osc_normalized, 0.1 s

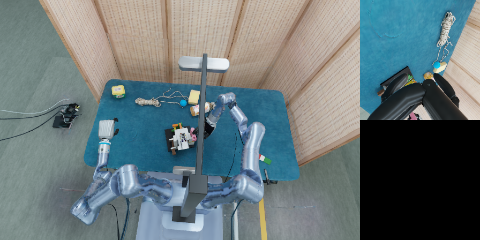R 347 -23 199, -20 96 -18, 22 -13 -97, 20, tips -29 100 108, -51 116 132, -53 87 95, -55 85 65, -70 83 53. L 352 422 218, 54 -47 -70, 81 8 57, 40, tips 23 97 120, 45 126 140, 38 76 82, 48 74 63, 62 70 51. Camera -155 32 1297, 47 2 -88, 8 -100 2

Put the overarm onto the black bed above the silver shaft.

[-0.001, 0.002, -0.006, 0.000, 0.000, 0.000, 1.00, 0.000, 0.000, 0.000, 0.000, 0.000, 0.000, 0.000, 0.000, 0.000, 0.000, 0.000, 0.000, 0.000, 0.000, 0.000, 0.000, 0.000, 0.000, 0.000, 0.000, 0.000, 0.09, 0.000, 0.000, 0.000, 0.000, 0.000, 0.000, 0.000, 0.000, 0.000, 0.000, 0.000, 0.000, 0.000, 0.000, 0.000]
